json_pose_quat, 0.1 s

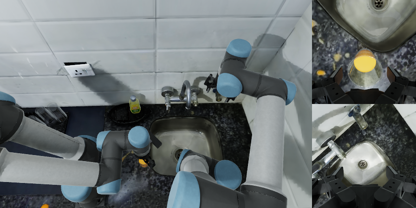R 332 -316 312, 1 -2 -100, -66 -75 1, 85. L 123 44 106, 0 0 -100, -77 -64 0, 85. Camera -137 -1 1042, 52 -3 -86, -6 -100 0
{"right": {"position": [0.332, -0.316, 0.312], "rotation": [0.009, 0.936, -0.353, 0.007], "gripper": 0.085}, "left": {"position": [0.123, 0.044, 0.106], "rotation": [0.001, -0.907, 0.422, 0.001], "gripper": 0.085}}

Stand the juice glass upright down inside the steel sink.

{"left": {"position": [0.123, 0.044, 0.095]}}
